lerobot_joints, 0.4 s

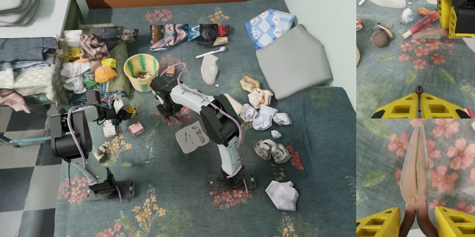R joints 38 114 87 -53 1 8, 326 -8 72, 14 8 -99, 50 -87 0, 34. L joints 8 102 49 -16 64 65, 340 157 91, 28 -87 -41, -95 -32 2, 3. Camera -169 -22 981, 45 -3 -89, -7 -100 -1
{"right_j1.pos": 38.2, "right_j2.pos": 114.5, "right_j3.pos": 86.8, "right_j4.pos": -53.2, "right_j5.pos": 1.3, "right_j6.pos": 8.3, "right_grip.pos": 36, "left_j1.pos": 7.8, "left_j2.pos": 101.7, "left_j3.pos": 49.2, "left_j4.pos": -16.3, "left_j5.pos": 63.8, "left_j6.pos": 65.2, "left_grip.pos": 3}

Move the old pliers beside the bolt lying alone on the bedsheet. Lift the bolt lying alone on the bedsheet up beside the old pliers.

{"right_j1.pos": 45.9, "right_j2.pos": 117.8, "right_j3.pos": 87.0, "right_j4.pos": -49.1, "right_j5.pos": 3.3, "right_j6.pos": 17.6, "right_grip.pos": 18, "left_j1.pos": 7.8, "left_j2.pos": 101.7, "left_j3.pos": 49.2, "left_j4.pos": -16.4, "left_j5.pos": 63.8, "left_j6.pos": 65.2, "left_grip.pos": 0}
